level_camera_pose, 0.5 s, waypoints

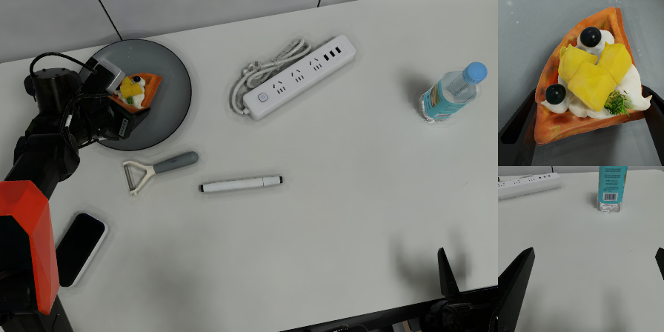R 353 732 23, -17 9 98, 99 5 17, 94. L -224 807 301, 42 69 59, 81 -1 -58, 74. Camera 836, 0 98 21, 100 0 0
R588683256483509598599505517094 L444702325542569559581499442074

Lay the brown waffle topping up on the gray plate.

L442703327541568560583500444055
